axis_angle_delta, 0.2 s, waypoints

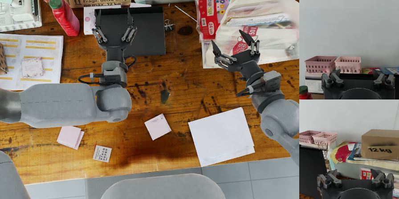R 510 -283 322, 89 25 -37, 27 -96 0, 87. L 625 29 313, 100 -5 -5, -5 -100 1, 82. Camera 98 -23 1314, 24 -2 -97, -10 -100 0

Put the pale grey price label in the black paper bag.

right rotation: -0.44 0.88 -0.19 0.1; gripper: 8.7
left position: -1.4 0.1 0.1; rotation: 0.29 0.94 -0.17 2.5; gripper: 8.3
